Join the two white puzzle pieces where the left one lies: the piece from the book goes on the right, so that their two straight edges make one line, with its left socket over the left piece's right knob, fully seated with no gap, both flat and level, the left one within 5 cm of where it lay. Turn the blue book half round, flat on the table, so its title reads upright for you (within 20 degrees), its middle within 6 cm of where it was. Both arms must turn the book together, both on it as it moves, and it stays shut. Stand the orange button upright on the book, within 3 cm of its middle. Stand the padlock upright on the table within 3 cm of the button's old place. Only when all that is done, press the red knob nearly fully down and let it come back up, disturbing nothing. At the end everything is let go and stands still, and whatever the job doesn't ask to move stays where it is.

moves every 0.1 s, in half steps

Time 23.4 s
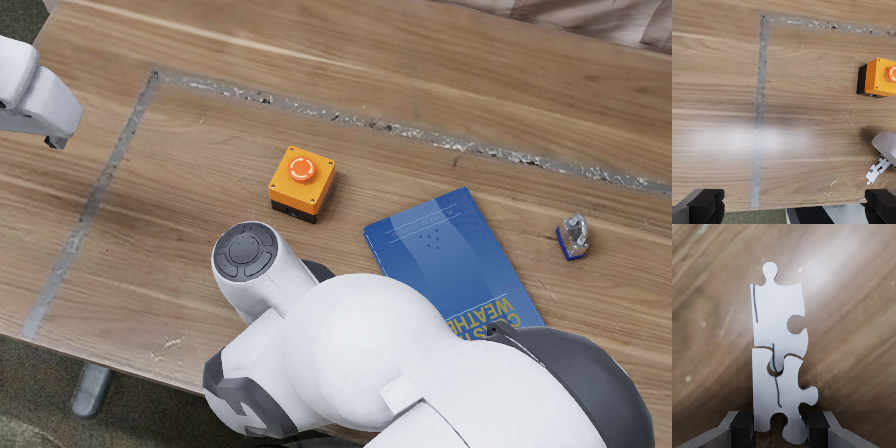C564 R485760334511599506447500585026e520625264 L413695367519598502595482475078e431597260

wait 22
R502498499
hold
hold
hold
hold
hold
hold
hold
hold
hold
hold
R501498498
hold
hold
hold
hold
hold
hold
hold
hold
hold
hold
hold
hold
hold
hold
hold
hold
hold
hold
hold
R499502498
R499506498
R500506500
R498506501
R498506501
R498506501
R498508501
R498508501
R497508503
R497510503
R497510503
R497510503
R497508503
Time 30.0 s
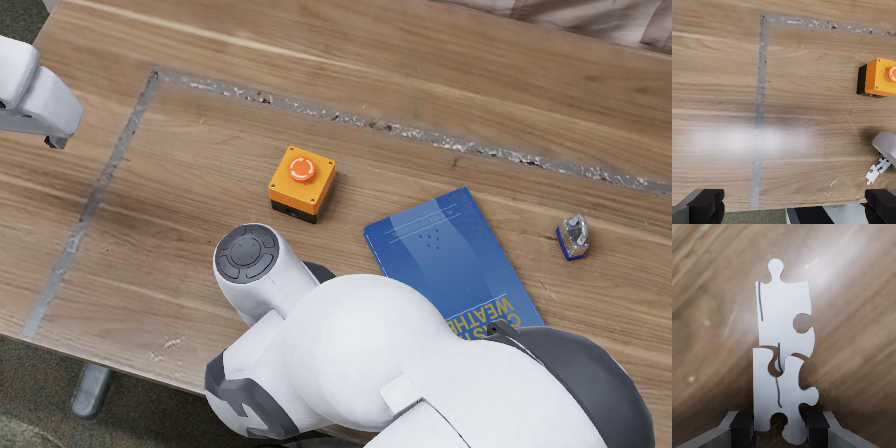C564 R485761333511599506447501585026e520625264 L413695367519598502595482475078e431597260

R495506504
R495504506
R495502506
R495502506
R495502506
R497502503
R498502501
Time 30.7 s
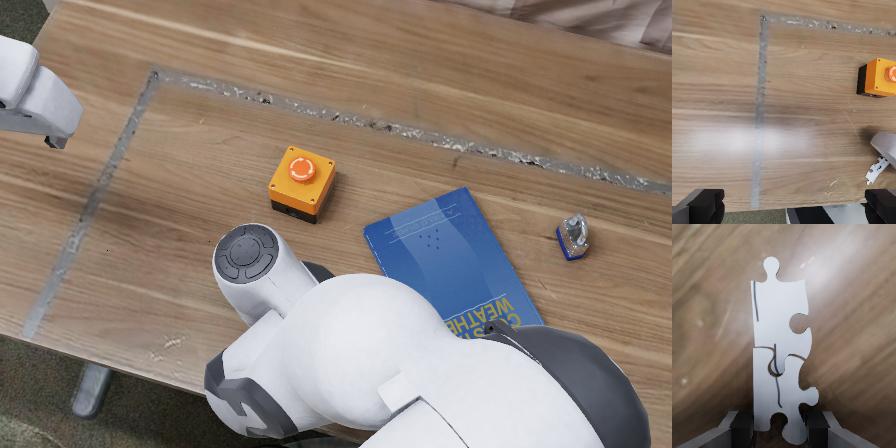C564 R485761334511599506447501585026e520626264 L413695367519598502595482475078e431597260

R498502501
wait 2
R498502499
R495502497
R495502497
R497502497
R497502497
hold
R499502496498500501515
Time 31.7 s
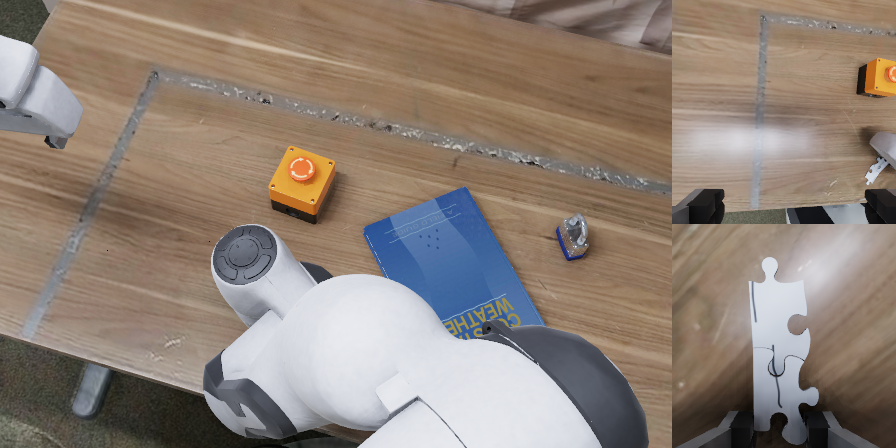C564 R484761334511599507447500585027e520626264 L413695367519598502595482475078e431597260

R499502496498500501515
R499500498500500500512
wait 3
R501496502
R502494501
R502476501
R502460501
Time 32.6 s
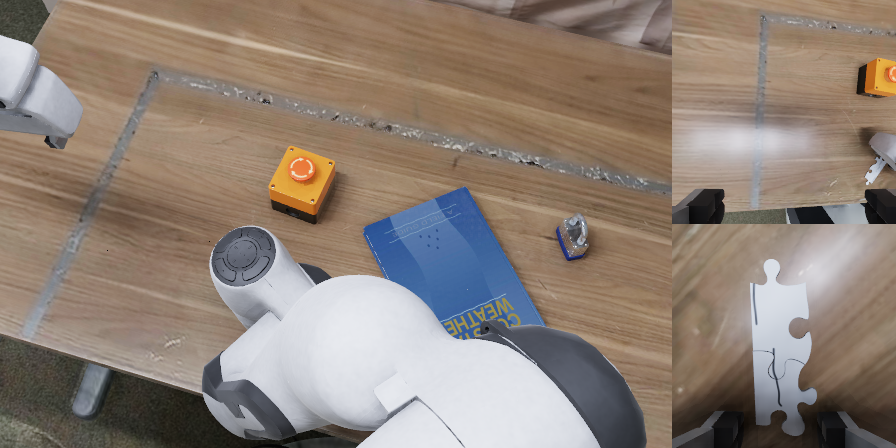C564 R484762334511599507447500585041e520626264 L413695367519598502595482475078e431597260

R502444499
R505432496
R508442491
R512458486
R516474483495500497500
